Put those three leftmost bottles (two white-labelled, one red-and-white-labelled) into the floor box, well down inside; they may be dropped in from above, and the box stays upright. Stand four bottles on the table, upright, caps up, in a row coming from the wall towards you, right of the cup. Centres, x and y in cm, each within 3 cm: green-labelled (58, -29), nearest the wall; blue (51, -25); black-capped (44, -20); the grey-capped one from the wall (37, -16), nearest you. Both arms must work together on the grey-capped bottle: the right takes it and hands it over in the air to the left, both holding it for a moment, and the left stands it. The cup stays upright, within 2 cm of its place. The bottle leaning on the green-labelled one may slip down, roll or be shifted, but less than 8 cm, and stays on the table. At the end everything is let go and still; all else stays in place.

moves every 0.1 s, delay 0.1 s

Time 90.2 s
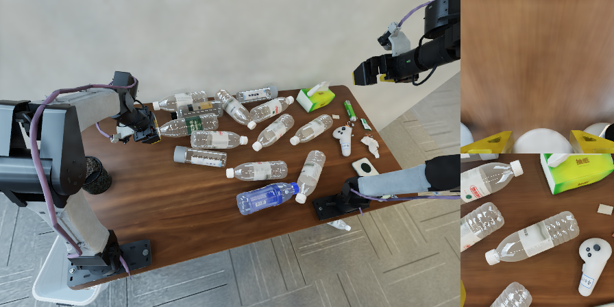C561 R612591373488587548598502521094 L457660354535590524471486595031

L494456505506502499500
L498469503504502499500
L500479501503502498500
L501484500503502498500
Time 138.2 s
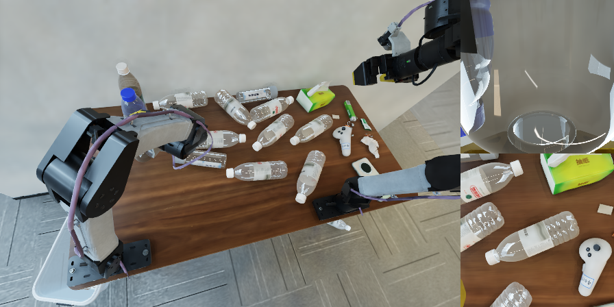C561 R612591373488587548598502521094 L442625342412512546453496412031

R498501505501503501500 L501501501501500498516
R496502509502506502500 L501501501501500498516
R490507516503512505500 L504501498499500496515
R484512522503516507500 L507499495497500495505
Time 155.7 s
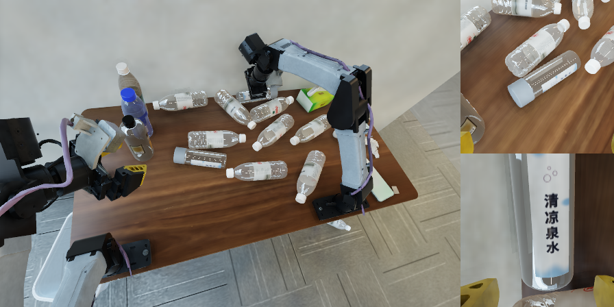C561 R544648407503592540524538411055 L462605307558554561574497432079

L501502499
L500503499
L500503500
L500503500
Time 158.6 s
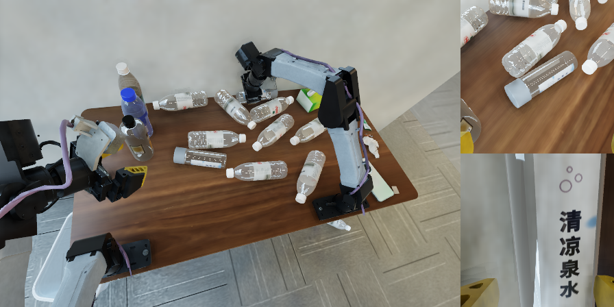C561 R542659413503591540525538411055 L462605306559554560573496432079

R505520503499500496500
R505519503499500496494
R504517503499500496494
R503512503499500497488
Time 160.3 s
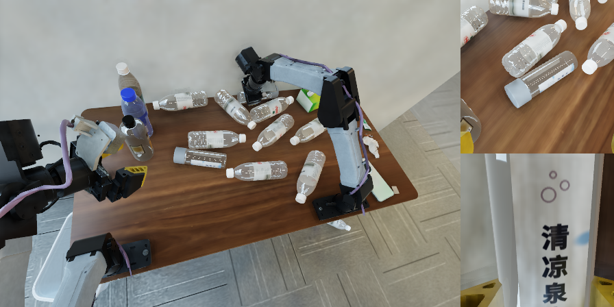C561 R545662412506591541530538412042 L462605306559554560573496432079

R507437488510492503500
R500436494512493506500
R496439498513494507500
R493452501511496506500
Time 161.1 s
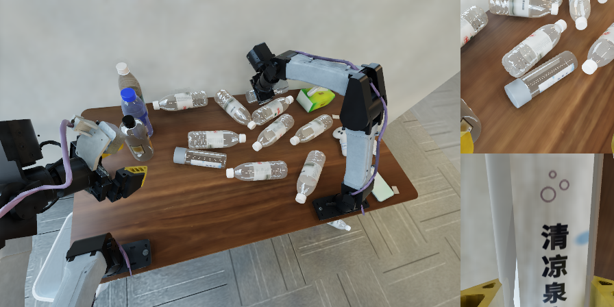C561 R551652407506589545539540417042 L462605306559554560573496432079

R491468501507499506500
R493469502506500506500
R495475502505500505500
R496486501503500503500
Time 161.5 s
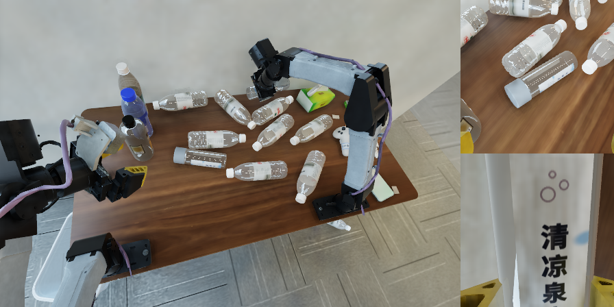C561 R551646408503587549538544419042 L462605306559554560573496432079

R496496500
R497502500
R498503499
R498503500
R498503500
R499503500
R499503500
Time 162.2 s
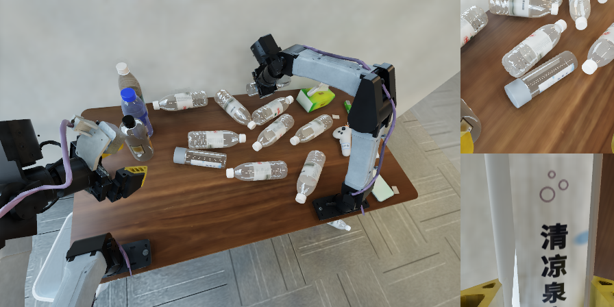C561 R550643408501586551537547420042 L462605306559554560573496432079

R499503500
R499503501
R499502501
R500503501
R500504500
R501505499
R501505499
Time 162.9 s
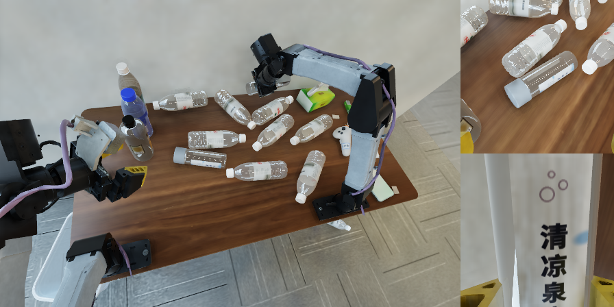C561 R549643408501586551537547420042 L462605306559554560573496432079

R501503499
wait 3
R498496499503498500500
R495492499507496500500
R490484491512492499500
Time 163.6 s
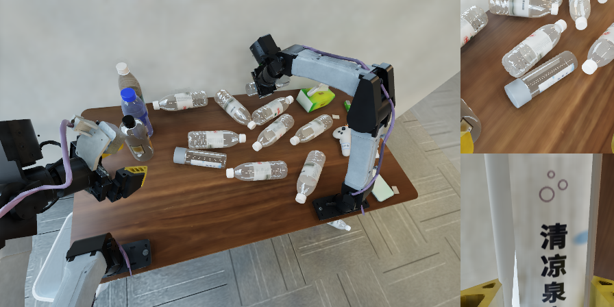C561 R549644408501586551537547420042 L462606306559554560573496432079

R486472485517488499500
R481459478521484500500
R478449478523483501500
R476451478523482502500
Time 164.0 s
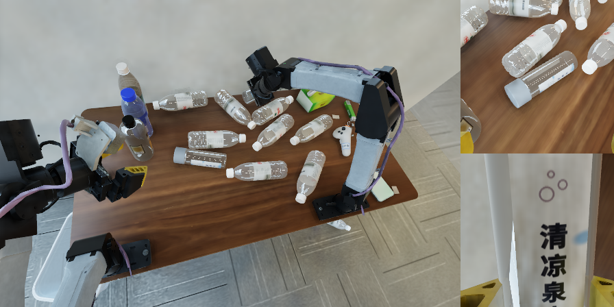C561 R545644400497581558549552430042 L462606306559554560573496432079

R475458478523482501500
R474466478522481501500
R471468478521480501500
R467468480521480502500
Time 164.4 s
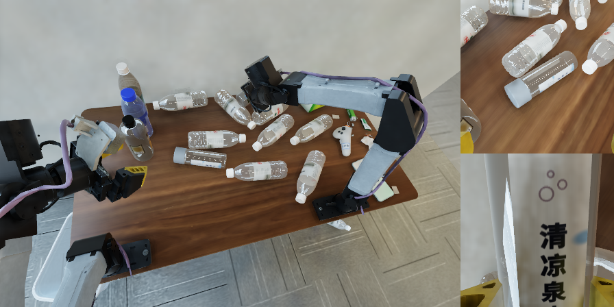C561 R537638391485571569562561451042 L462606306559554560573496432079

R465467481522479503500
R463468481522479504500
R463469480522478504500
R462469480522478504500
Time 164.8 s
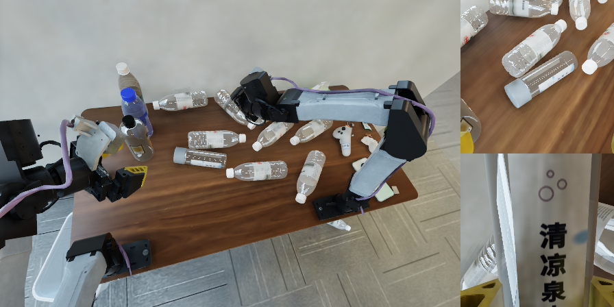C561 R526636382470561573572565475042 L462606306559554560573496432079

R461468479522477505500
R461468478521476506500
R461470476520476506500
R462472473520475507500
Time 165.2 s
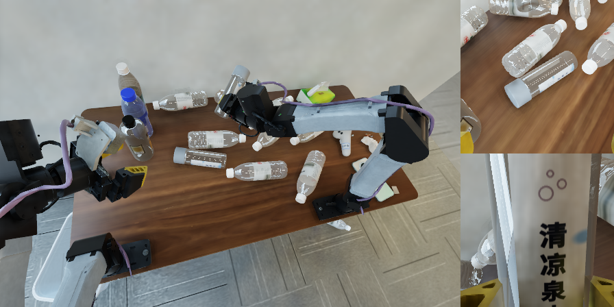C561 R515634375455550574576565502042 L462606306559554560573496432079

R462474470519474507500
R463477468519473506500
R464478467519473506500
R466480465519473507500
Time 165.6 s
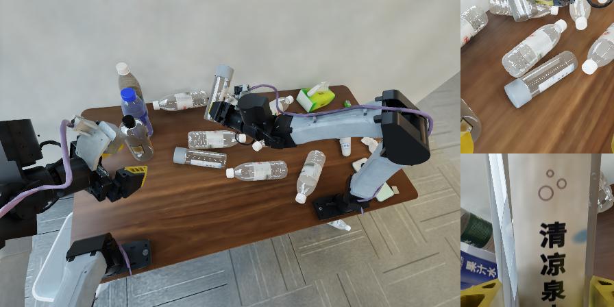C561 R505630367437538568571564529042 L462606306559554560573496432079

R468481464519473507500
R469480463519473508500
R470478462520473509500
R472478461520473510500
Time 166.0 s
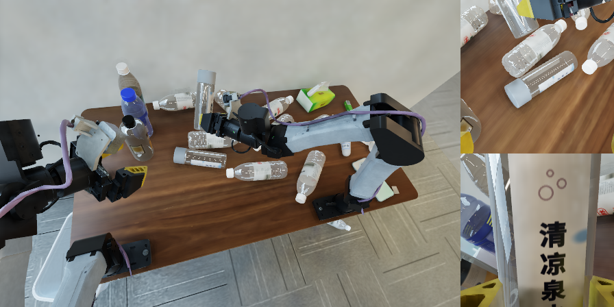C561 R496629357422528556560559554042 L462606306559554560573496432079

R473479461520473511500
R475482460521473511500
R476483460521473512500
R478484459522474513500
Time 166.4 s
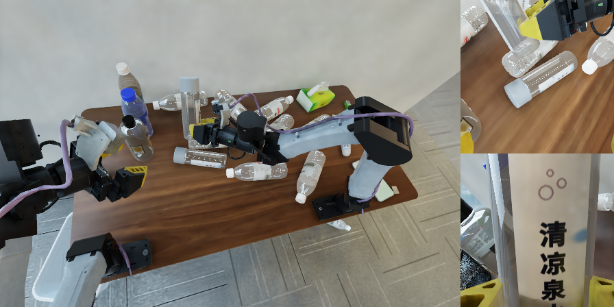C561 R488629348410517541543551574042 L462606306559554560573496432079

R479484459522474513500
R480484459522475514500
R481482459523475515500
R481479459523476517500
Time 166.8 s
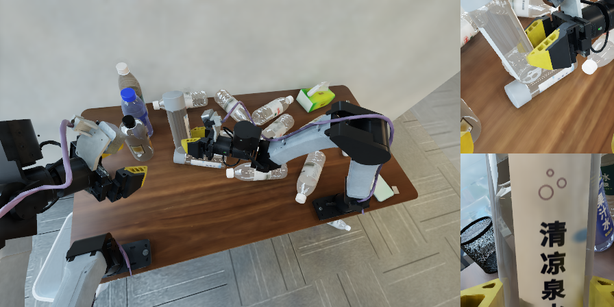C561 R482633338403509522524539589042 L462606306559554560573496432079

R482477459523476518500
R485478461522478517500
R488479464520481516500
R492480470517485514500
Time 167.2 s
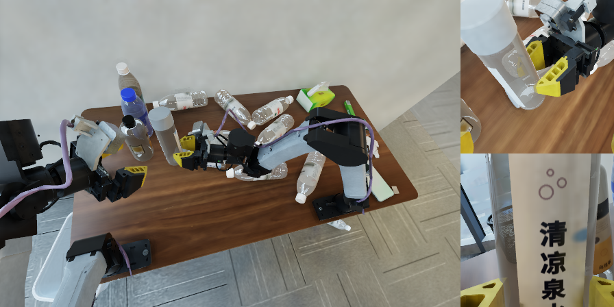C561 R476635328400500504504525597042 L462606306559554560573496432079

R494481474515487513500
R495481477513489512500
R496483480511490511500
R497484482510491510500
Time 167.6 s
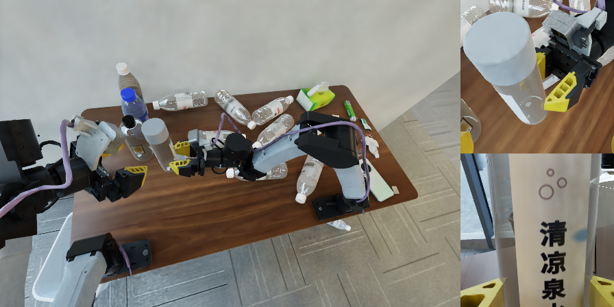C561 R474635322400494494494514599042 L462606306559554560573496432079

R498485484509492509500
R498485484508492509500
R498485484508492509500
R499485485507492509500
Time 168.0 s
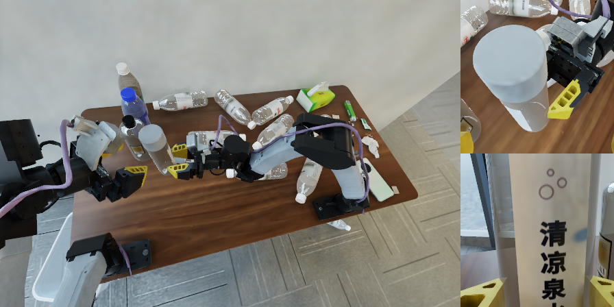C561 R473635319401493490489508599042 L462606306559554560573496432079

R500485488506493508500
R501484490504495507500
R501484492504495507500
R501484492503496507500
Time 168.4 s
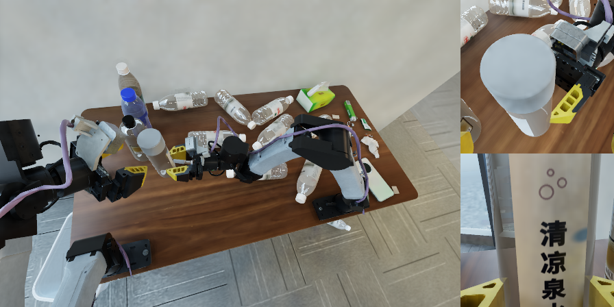C561 R472635318401492487487505599042 L462606306559554560573496432079

R501484492503496507500
R501486494503496506500
R501490496502497504500
R501494498501499503500
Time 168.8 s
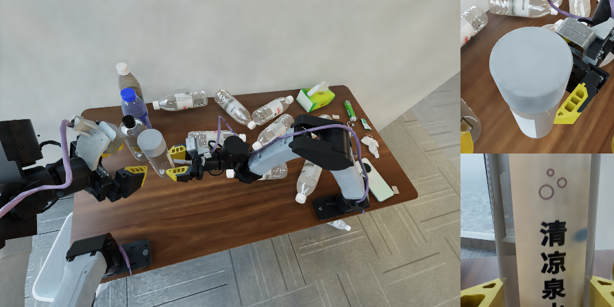C561 R472632316402488484483502599042 L462606306559554560573496432079

R501497500
hold
hold
R500502501
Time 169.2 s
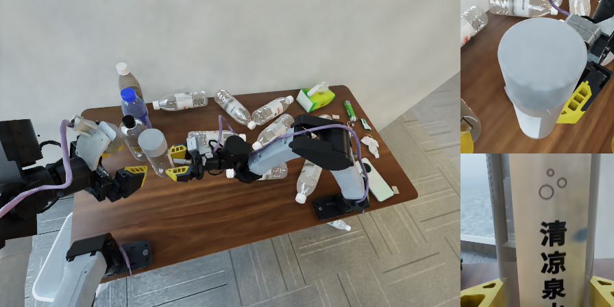C561 R472631315403485483482501598042 L462606306559554560573496432079

R500502501
R500502501
R500502500
R500502500
R500502500
R500502500
R500502500
R500502500
R500502500
R500502501
R500502501
R500502501
R500502501
R500502501 L498500508501497503500
L497500516503494505500
L500500523504493506500
L503501529505492506500
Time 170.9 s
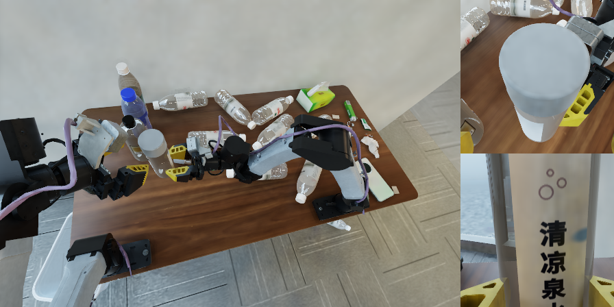C561 R472631315403486483482501598042 L463606308558555561573498432079

L508504527504494505500
L510506524503495503500
L508506520502495501500
L506505517502495501500
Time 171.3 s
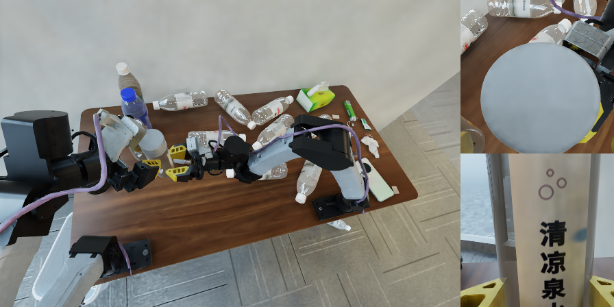C561 R472631315403486483482501598042 L468609312556556560572502431079

L504504514502496500500
L504504512501497500500
L503504510501497500500
L504504509
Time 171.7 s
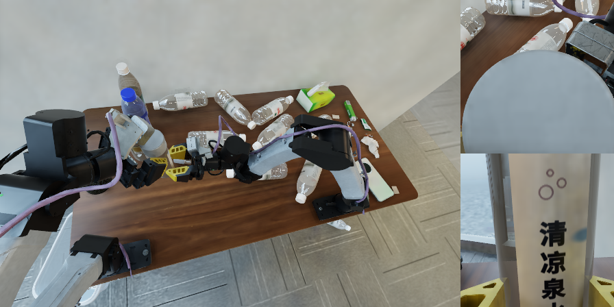C561 R472631315403486483482501598042 L470612315556557560572501431079

L502502508
L502502508501498501500
L502502508
L503502507
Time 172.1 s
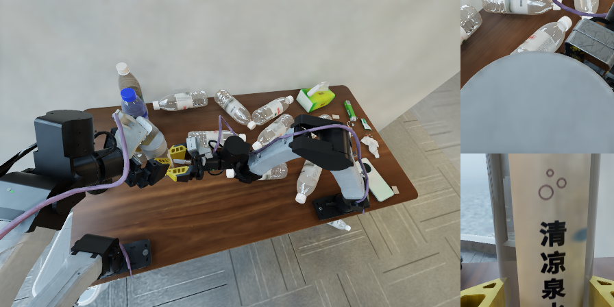C561 R472631315403486483482501598042 L471613316556558559572500431079

L501500506502498500494
L499498506502497500494
L498497506502497500488
L498497505502497500488
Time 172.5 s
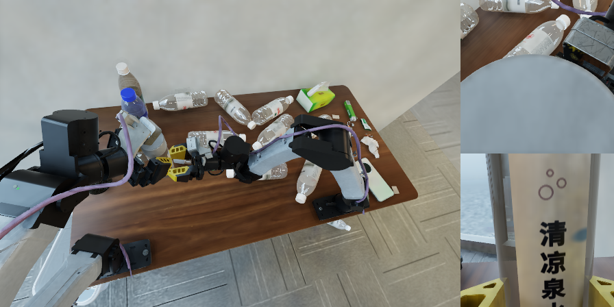C561 R472631315403486483482501598042 L472614316557558558572500430072

L498497505502497501488
L499497504502498501494
L500498503
L500499502
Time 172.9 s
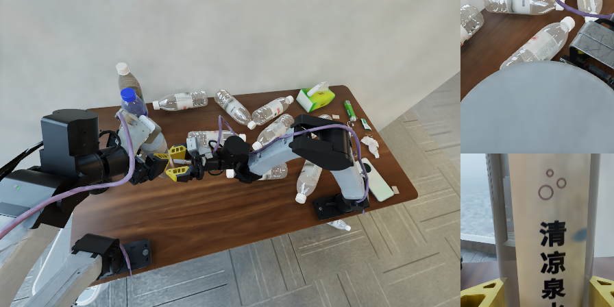C561 R472631315403486483482501598042 L472614317555558560573501432059

hold
hold
L500500499500500500494
L500500499500500500494
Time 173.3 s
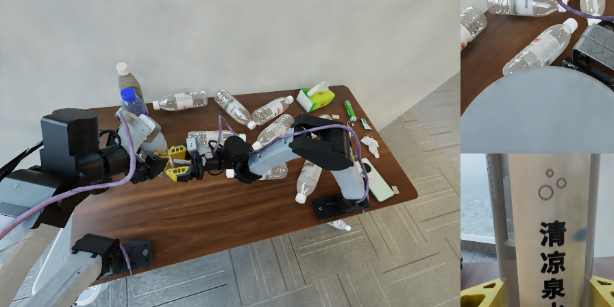C561 R472631315402486483483501598042 L472614318555557561574502432057

L500500499500500500488
L500500499500500500488
L500500499500500500488
L500500500499500500494
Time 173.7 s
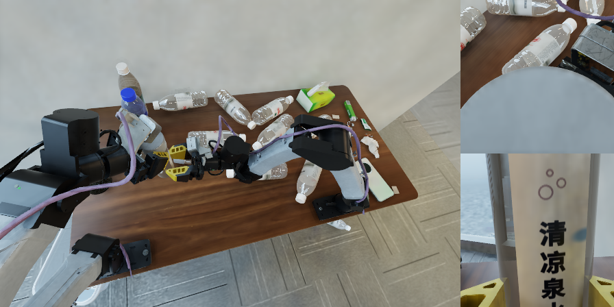C561 R472631315402486483483501599042 L472614318555557561573502432054

L500500500499500500494
L500500500500500500494
L500500500500500500504
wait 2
R500500499500499500533
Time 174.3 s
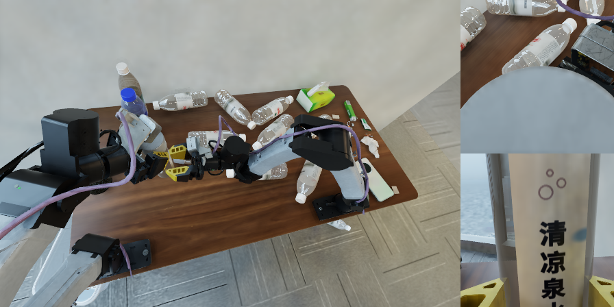C561 R472631315402486483483501599042 L472614318555557561573502432054

R500500499500499500533
R500500499500499500520
hold
hold
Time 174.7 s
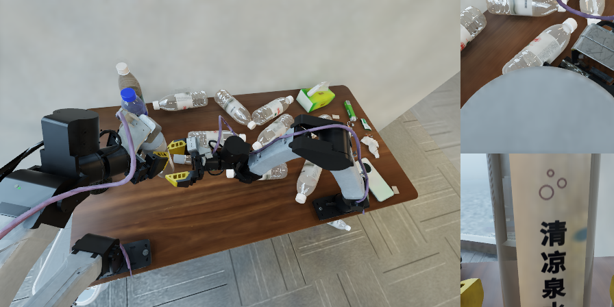C561 R472631315402486483483501598073 L472614318555557561573502432054

hold
R507497500500499501509 L495502503501496500500
R515493501501499503509 L490504507502492501500
R527497502501498500516 L480512512503485501500
R535495504501498499512 L473517516504480501500
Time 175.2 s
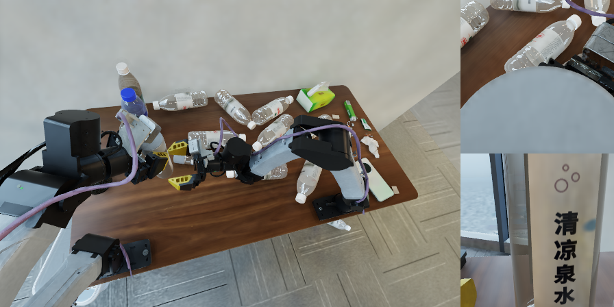C561 R475634314402488481481502598084 L471616318552559562576501435054

R539486508501499497507 L468520516505477501500
R538474509501499497500 L466520516505476500500
R536464507502499497500 L467519517505477500500
R536466506502499495500 L468518518505478499500
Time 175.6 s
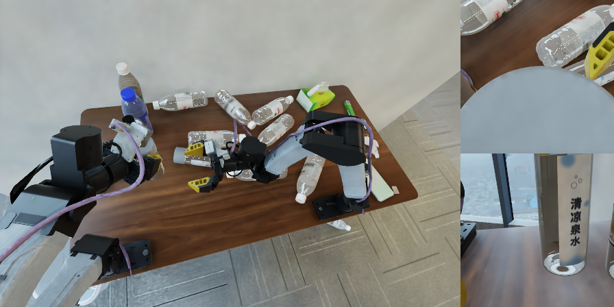C561 R487637317402497481481506598093 L462625320538560571587503451054

R537471506502499493500 L473519517504482499500
R537475506502499492500 L478522516503486499500
R536476507502499493500 L485522512501491500500
R533477506502499494500 L490521509501495500500
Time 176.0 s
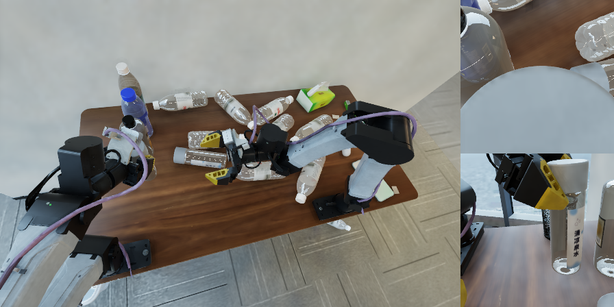C561 R499628319402502481481505598093 L454635323525561575594502467054

R524484503502499495500 L494511507502497500500
R520486502502499496500 L495503506504498500500
R517489501502499496500 L497501504502498500500
R518488502502500497500 L497503503
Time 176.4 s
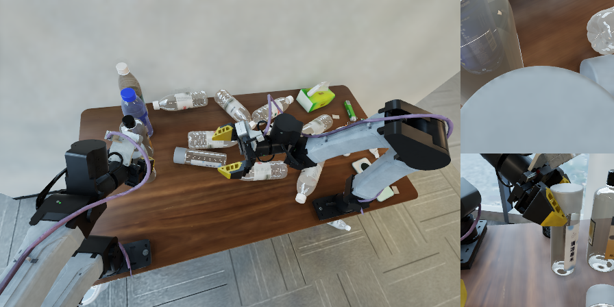C561 R506622321402506481481504598093 L453640324524561576595502469054

R516485502 L497503502
R513486501 L497504501
R511489501 L497504500
R510490501502500500500 L498504500
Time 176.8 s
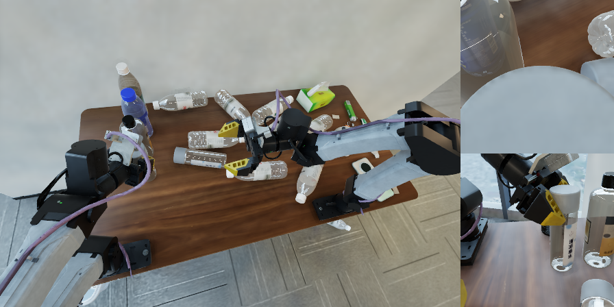C561 R510618322402507482482504598093 L453640325524560576595502469054

R511489501 L497504500
R511487501 L497504500
R510487501 L497504500
R508489500 L497504499
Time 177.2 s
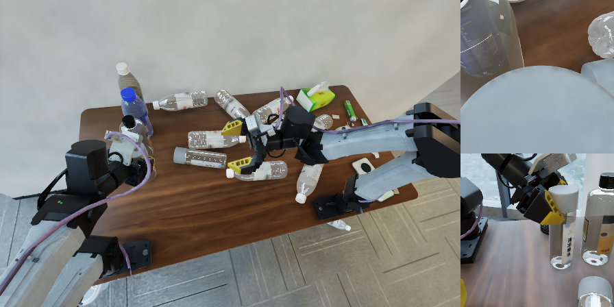C561 R512617322402508482482503598093 L453640325524560577595502469054

R506492500 L498504499
R505494499 L499504498
R505493499 L499504498
R505493500 L499504498
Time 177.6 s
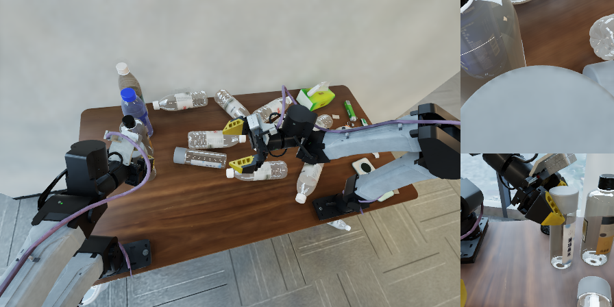C561 R512616323402508482482503598093 L453640325523559577595502470054

R504493499 L499504498
R504493499 L499504498
R502496500 L499504498
L499504498
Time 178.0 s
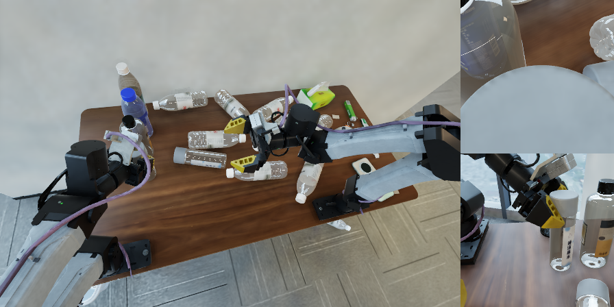C561 R513615322402507482482502598093 L453640325523559577595502470054

L499504498
L499504498
L499504498
L499504498
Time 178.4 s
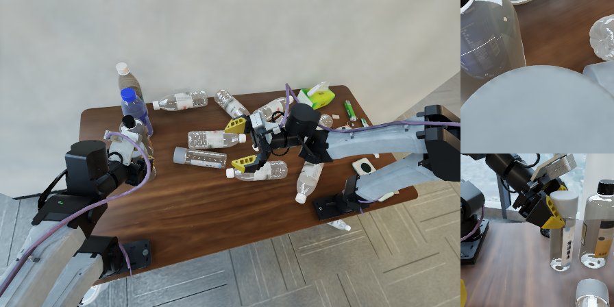C561 R513615322402507482482502598093 L453640325523559577595502470054

L499504498
L499503498
L499503498
L499503498
L499503498
L499503498498500501522
L499503498498500501522
L500500500500500500514
L504485508507502499500
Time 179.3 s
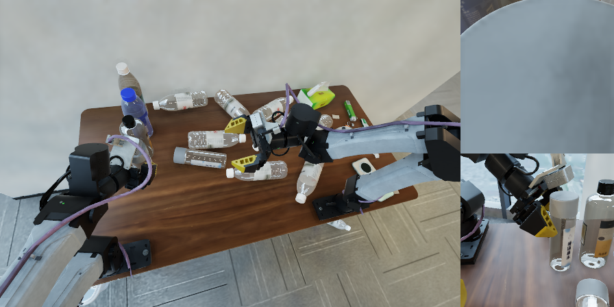C561 R513615322402507482482502598093 L451645322520566572596501472074

L505480511509502498500
L505481511509502498500
L504484504505502498500
L503488496501503499500
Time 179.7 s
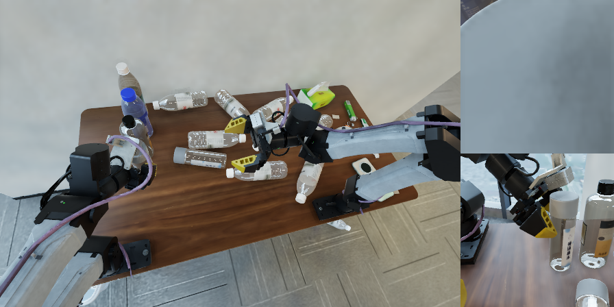C561 R513615322402507482482502598093 L451645323520565573596502472074

L502487486497503498500
L501487477494503499500
L501481475495503499506
L500479474495504499506
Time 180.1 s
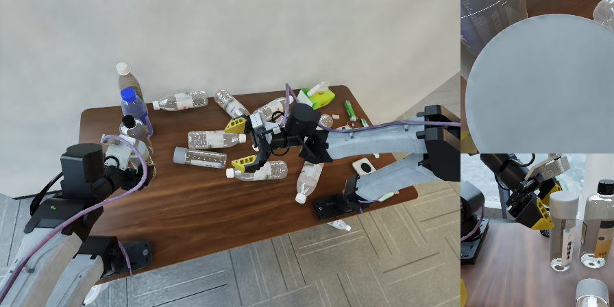C561 R513615322402507482482502598093 L451640320521564574596501471076

L499476476496503499505
L499475477496503499500
L501470479498503500509
L500466483500503500509
